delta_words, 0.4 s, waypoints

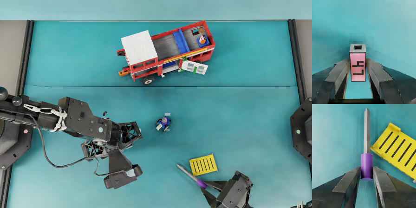R 126 781 3, -60 65 46, 62 2 78, 13. L -115 784 115, 2 100 -1, -92 2 -39, 17. Camera 809, -1 96 29, 100 1 0

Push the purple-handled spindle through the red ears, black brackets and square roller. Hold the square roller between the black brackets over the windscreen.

R left 21 up 45 away 20 tipnear 22 cw 8 tipright 6 close 13 L left 4 up 24 away 26 tipnear 2 ccw 22 tipright 15 close 17
